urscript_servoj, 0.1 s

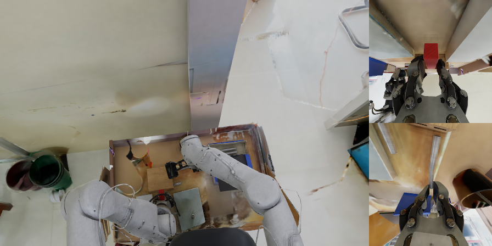R joints -8 -90 -21 -45 -30 -47 52, 475 -36 41, -1 -1 -100, 97 23 -1, 9. L joints -9 -81 55 -111 85 -33 -49, 335 112 49, 48 2 -88, -5 100 -1, 26. Camera 185 26 1280, 38 -3 -93, -8 -100 0
servoj([-0.1446, -1.5627, -0.3715, -0.7834, -0.5229, -0.8282, 0.9024]) # right
rq_move(237) # right
servoj([-0.1519, -1.4111, 0.9670, -1.9342, 1.4855, -0.5700, -0.8613]) # left
rq_move(200) # left

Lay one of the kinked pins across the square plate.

servoj([-0.0789, -1.4849, -0.3558, -0.9308, -0.4550, -0.8020, 0.9794]) # right
rq_move(255) # right
rq_move(255) # left
